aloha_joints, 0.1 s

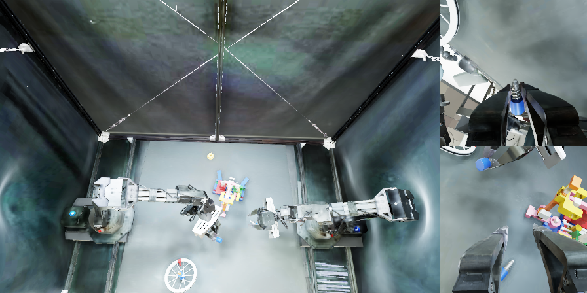R joints 0 -31 62 10 5 -23, -9 -143 163, -3 80 -59, 97 18 19, 27. L joints 6 19 7 -38 60 -127, -75 2 116, -52 -19 -83, 76 -53 -36, 10. Camera -202 5 1269, 43 -2 -90, 2 -100 3
[0.110, 0.325, 0.113, -0.662, 1.050, -2.218, 0.17, 0.006, -0.544, 1.077, 0.168, 0.088, -0.410, 0.45]

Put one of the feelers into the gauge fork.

[0.078, 0.350, 0.155, -0.739, 0.942, -2.350, 0.00, 0.062, -0.487, 1.118, 0.106, -0.041, -0.498, 0.46]
